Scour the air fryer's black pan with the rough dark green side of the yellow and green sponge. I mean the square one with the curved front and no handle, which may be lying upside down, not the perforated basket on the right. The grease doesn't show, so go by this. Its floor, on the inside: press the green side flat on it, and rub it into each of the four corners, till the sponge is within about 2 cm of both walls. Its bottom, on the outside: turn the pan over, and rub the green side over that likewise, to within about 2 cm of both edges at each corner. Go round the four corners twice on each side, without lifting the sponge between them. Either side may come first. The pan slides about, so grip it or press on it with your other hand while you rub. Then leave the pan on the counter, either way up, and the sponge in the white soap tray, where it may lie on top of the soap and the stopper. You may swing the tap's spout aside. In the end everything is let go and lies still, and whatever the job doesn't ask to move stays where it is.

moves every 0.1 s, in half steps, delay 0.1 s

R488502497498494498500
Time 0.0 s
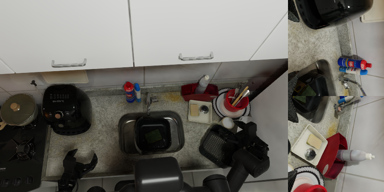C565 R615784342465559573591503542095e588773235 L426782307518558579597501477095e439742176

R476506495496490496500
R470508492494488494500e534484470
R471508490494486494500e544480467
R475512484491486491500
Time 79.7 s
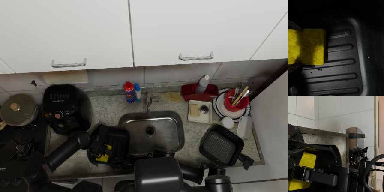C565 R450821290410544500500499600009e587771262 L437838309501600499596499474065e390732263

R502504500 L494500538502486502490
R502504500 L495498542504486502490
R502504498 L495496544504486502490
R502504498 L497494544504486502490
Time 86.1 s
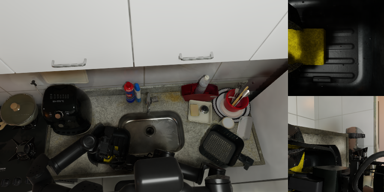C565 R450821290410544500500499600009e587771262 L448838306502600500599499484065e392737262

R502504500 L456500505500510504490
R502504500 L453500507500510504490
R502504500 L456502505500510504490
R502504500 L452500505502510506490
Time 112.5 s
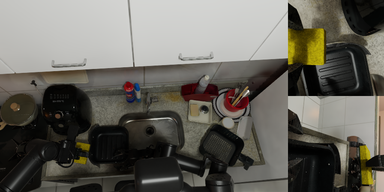C565 R455818293412545488486499599053e590768270 L414793301504599516598499481065e380692231

R514476501 L476484495
R514478503 L478484495506500498490
R514478503502500500500 L478484495506500498490
R514482503504498502509 L478484495506500500490
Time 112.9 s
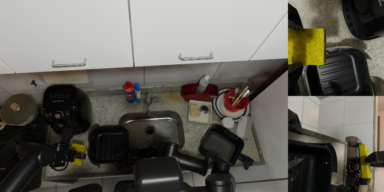C565 R457813293412545488486499599053e593767270 L409791299505598518598498481065e382687226

R514488505504498502509 L478484497506500500490
R514490507504500500507 L478484497506500498490
R514488505504500500500 L476484497506500498490
R514488505506498500500 L476486497506500498490
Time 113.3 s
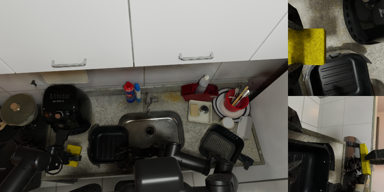C565 R459810294411544488485496599061e596766270 L404789297505598521598499481065e384683220

R514488507 L478486495506500498490
R514486507504498502500 L478484495506500498490
R514488505504500502500 L478484497506500498490
R519494509510498503509 L488490501
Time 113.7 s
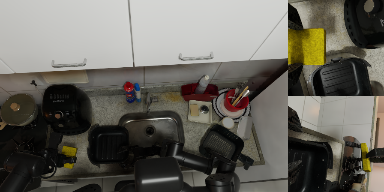C565 R461808295411544489484493598062e598764271 L399787295506597524598498481065e386680215

R523496513516496505509 L500494504
R529504516516496505507 L504496506
R529506516516496503500 L504496506
R527506516516496503509 L504496506
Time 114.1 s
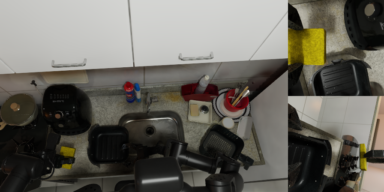C565 R465806298409541491482481597069e602762270 L398786295506597524598499481065e387680213

R527504516516496505509 L504496506
R529508518516496505507 L504496504
R529508518516496503500
R527506518518498503509
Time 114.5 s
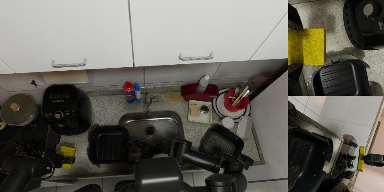C565 R470806301408538493480469593077e606760270 L398786295506597525598498481065e387680213

R527504518518498505508e513494491
R529506518516496505507
R527508518516496503500
R527506520516496503509
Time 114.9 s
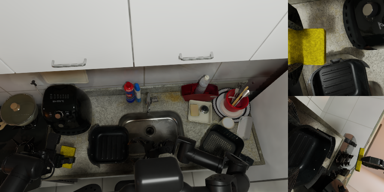C565 R475806305406535495479456588085e609759269 L398786296507597525598498481065e387680213

R527502520516498505508
R529504522518498505507
R527504520518496505500
R527506522518496505500
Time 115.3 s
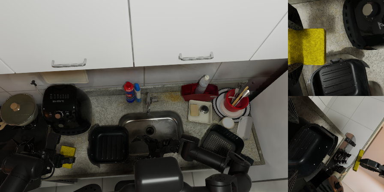C565 R479805308405531496479445581093e610757270 L398786296507597525598498481065e387680213

R527506524520496505500
R527508524520498505500
R521506519514498503500
R515512517520496505500
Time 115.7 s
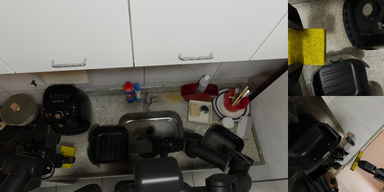C565 R484806312404527498479434572094e610757271 L398786296507597525598498481065e387680213

R513516519532496508500
R505526518534496508500
R497526514531496510500
R495518510520498507500e474516502
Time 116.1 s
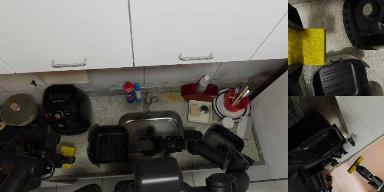C565 R486810315402522500482419555094e608758273 L398785296507597525598498481065e387680213

R495518510520498505500e474516502
R493522512528496508500
R494520506520496507500
R493516510520498507500
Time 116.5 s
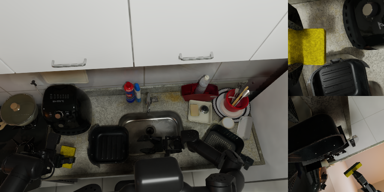C565 R485814316401517500485409540094e603760274 L398785296507597525598498481065e387680213

R494522508526496508500
R494518506520496505500
R494516508518498505500
R496516508522498505500
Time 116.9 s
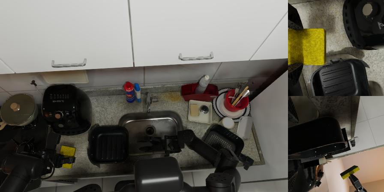C565 R484817318401512500489404525094e598761277 L398785296507597525598498481065e387680213

R494520506520496505500
R496512506512498505500
R494512506510500503500
R494514502510500503500
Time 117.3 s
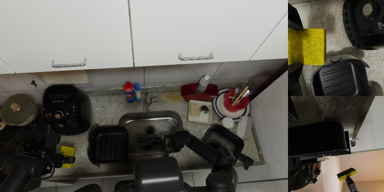C565 R484820319400508500492401513094e595762279 L398785296507597525598498481065e387680213

R494514500510498505500
R494512502510498505500
R494512504508500502500
R494510504506500502500
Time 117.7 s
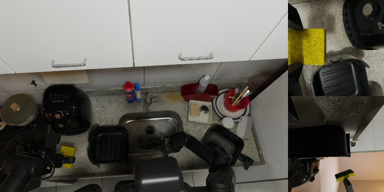C565 R483822319400505500495400506094e592763279 L398785296507597525598498481065e387680213

R496510502
R496508502504500502500
R496508500
R494510500504500502500
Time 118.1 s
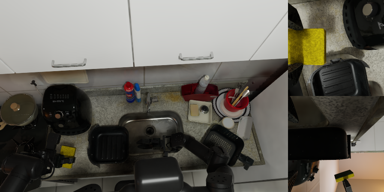C565 R482824320400504500496400503094e590763280 L398785296507597525598498481065e387680213

R494510500
R494510500504500502500
R494508500
R494510500502500502500
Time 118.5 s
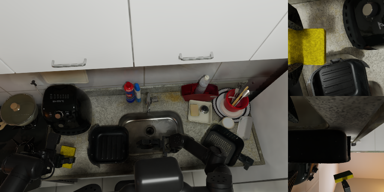C565 R482826319400502500498400501094e587764280 L398785296507597525598498481065e387680213

R494508502504500502500
R494510500
R496504500
hold
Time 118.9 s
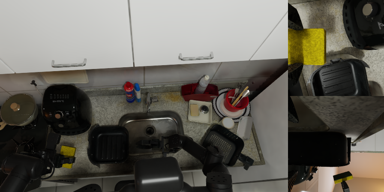C565 R481827320400501500499400499094e585764281 L398785296507597525598498481065e387680213

hold
hold
R490496501
R482492501
R478488501
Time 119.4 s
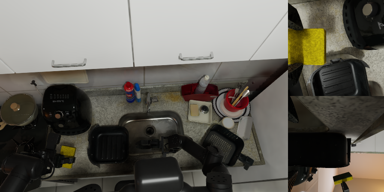C565 R480828319400502499498400499094e584764281 L398785296507597525598498481065e387680213

R486490501
R486494501
R484496501
R482496501
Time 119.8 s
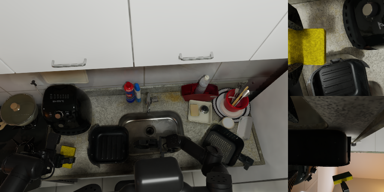C565 R477826319400501499499400499094e583765281 L398785296507597525598498481065e387680213

R484498501
R486498503
R488498503
R488498503
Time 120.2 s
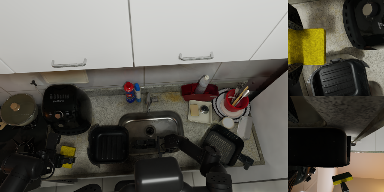C565 R474826319400501499499400499094e581765281 L398785296507597525598498481065e387680213

R490500501
R490500501
R490500501
R490500501
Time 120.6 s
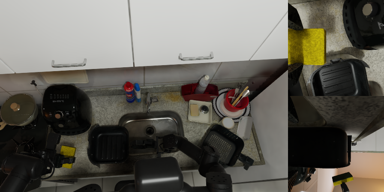C565 R472826319400501499499400499094e580765281 L398785296507597525598498481065e387680213

R490500501
R492500502
R492500500
R492502500
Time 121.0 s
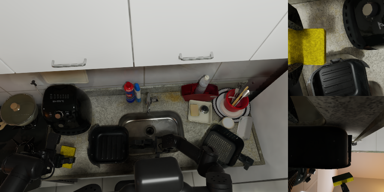C565 R470826319400501499499400499094e578765282 L398785296507597525598498481065e387680213

R490502499
R490502499
R492502502
R496502500
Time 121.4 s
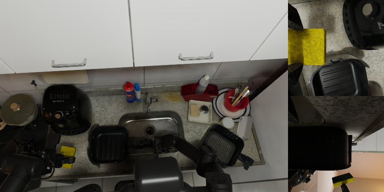C565 R469826319400501500499400499094e577766282 L398785296507597525598498481065e387680213

hold
hold
hold
R494502500
R490504499
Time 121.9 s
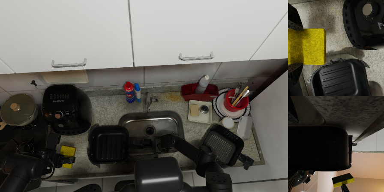C565 R468826320400501500499400499094e576766282 L398785296507597525598498481065e387680213

R490502499
R490500501
R492500502
R490500501
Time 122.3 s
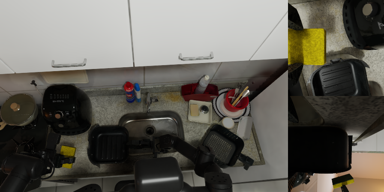C565 R466827319400501500499400499094e574766282 L398785296507597525598498481065e387680213

R490502499
R490502499
R492502500
R492500502
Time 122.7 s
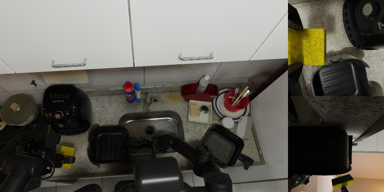C565 R465827319400501500499400499094e573766282 L398785296507597525598498481065e387680213

R492500502
R490500501
R490500499
R492500500
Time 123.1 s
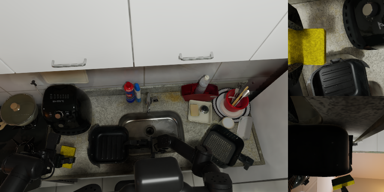C565 R463827319400501500499400499094e571766283 L398785296507597525598498481065e387680213

R498500500500500500483
R500500500500500500483e499494510
R500502502500500500485e499494510
R502502500500498498486
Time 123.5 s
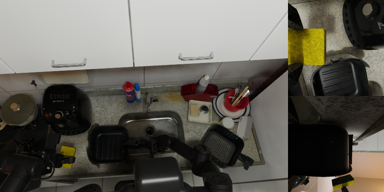C565 R462827319400500500500400499091e571765283 L398785296507597525598498481065e387680213

R502502500500500500486
R502502500500500500486
hold
hold
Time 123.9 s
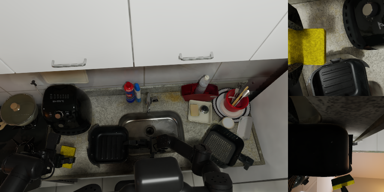C565 R462827319400500499500400499091e571765284 L398785296507597525598498481065e387680213

hold
hold
hold
R498474498501500486490
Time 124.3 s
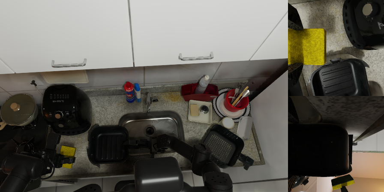C565 R462827319400501499500400499091e572765284 L398785296507597525598498481065e387680213

R496448494502500472490
R502426492502500472490
R501430488500500472490
R495432488500500472490
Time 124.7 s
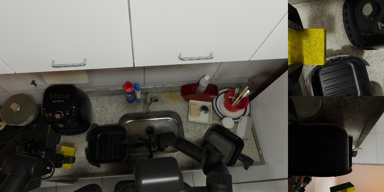C565 R461820319402522500478402499090e586764282 L398785296507597525598498481065e387680213

R493434488502500472490
R493436488500500472490
R491438485500500472490
R489442485500500472490
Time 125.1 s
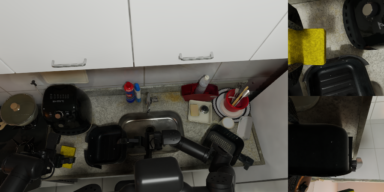C565 R460809316410544500456410500090e592762281 L398785296507597525598498481065e387680213

R489444487498500472490
R485448487496502472490
R483448487498502474490
R487464489499500486490
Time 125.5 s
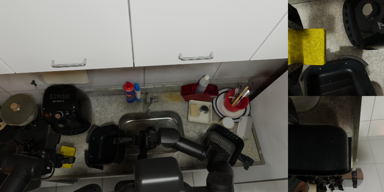C565 R459801314423564500436423504090e590761284 L398785296507597525598498481065e387680213

R488478493
R492486496
R492486496
R492486496
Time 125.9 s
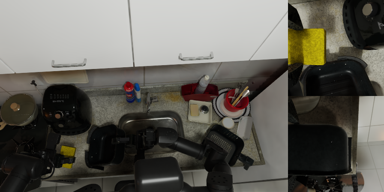C565 R459800313426568500432426504090e587761285 L398785296507597525598498481065e387680213

R492486496
R492488498
R494490500
R496492500
R498494502
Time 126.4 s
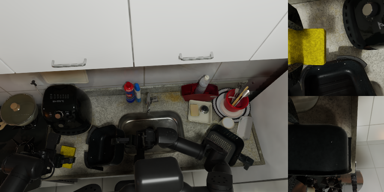C565 R458799313426567500433426504090e587761285 L398785296507597525598498481065e387680213

R498496502
hold
hold
hold
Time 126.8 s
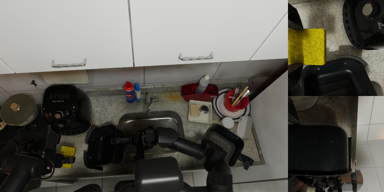C565 R458798313425567500433425504090e587760286 L398785296507597525598498481065e387680213

hold
Re513482519
Re522462539
R506504502e525450552
R506504504e523444553
R504502502e519438555
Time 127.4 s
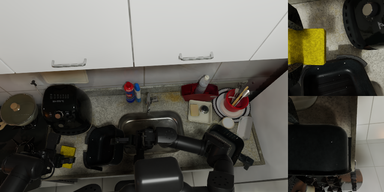C565 R457798313425566499434425504090e589755292 L398785296507597525598498481065e387680213

R506504504e516430559
R510506507e512424559
R511508511e508418559
R509506511e503416556
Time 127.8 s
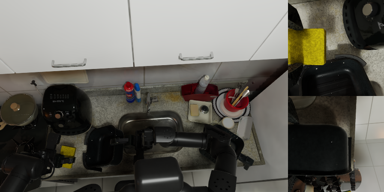C565 R457797312425566499434425503090e591745300 L398785296507597525598498481065e387680213

R509508511e497414554
R509508511e491410552
R509508509e489426541
R509506509
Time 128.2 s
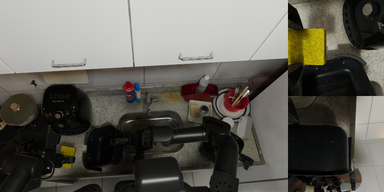C565 R457797312425566499434425503090e590734308 L398785296507597525598498481065e387680213

R509506511
R506506506
R504504504
hold
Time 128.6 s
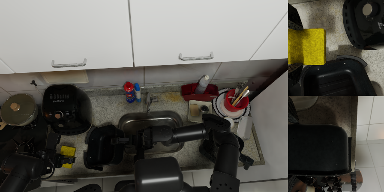C565 R458798313425566500434425503090e590730310 L398785296507597525598498481065e387680213

hold
hold
hold
hold
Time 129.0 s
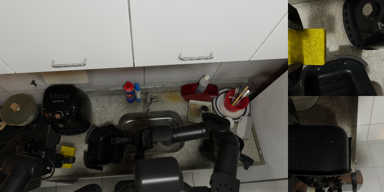C565 R458798313425567500433425504090e589729311 L398785296507597525598498481065e387680213

hold
R500508500492508502490
R502516500486514503490
R504520498484514505490
R504514500488510503490
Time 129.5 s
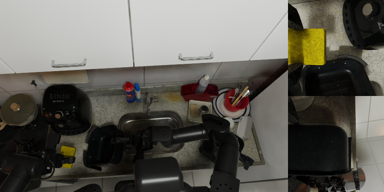C565 R458800313424565500435425512090e590731310 L398785296507597525598498481065e387680213

R504504504482514503490
R506498504474522504490
R506496502470524506490
R506494498470522506490
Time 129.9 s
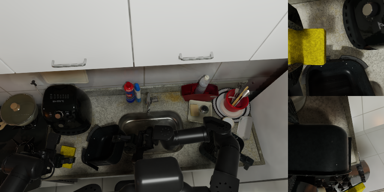C565 R458799313422563500440426530090e592734307 L398785296507597525598498481065e387680213

R506492496470522504490
R506492496470522504490
R504492496468520504490
R504492496468520504490
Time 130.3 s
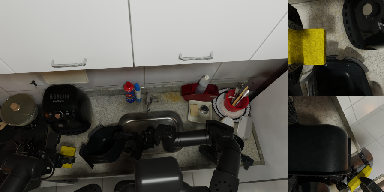C565 R458797314419559500450433554090e594738304 L398785296507597525598498481065e387680213

R506492496468522502490
R506494494468522502490
R506496492466520500490
R506498492466518500490
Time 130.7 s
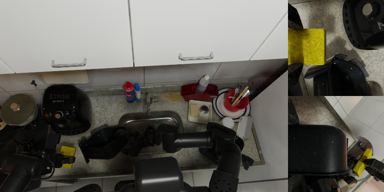C565 R458793314418557500462446575090e596741301 L398785296507597525598498481065e387680213

R507504490480510499490
R505510488492502500490
R505514490
R507514490
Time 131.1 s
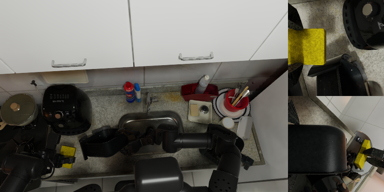C565 R458792314417556499468453582090e596743300 L398785296507597525598498481065e387680213

R506514492
R506514492
R506514494
R506512494
R506512494
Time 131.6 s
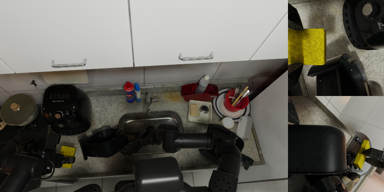C565 R458792314417555499468453582089e596743300 L398785296507597525598498481065e387680213

R506512494
R504510496
R504510496
R504510496
R504504496484508497490
R504496496472518498490
R502494494468520500490
R500496492468518502490
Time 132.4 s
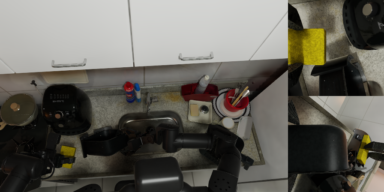C565 R459792314417556499475465590089e596745298 L398785296507597525598498481065e387680213

R498502494468520502490
R498506494468520502490
R500510494466520502490
R500514496466520502490
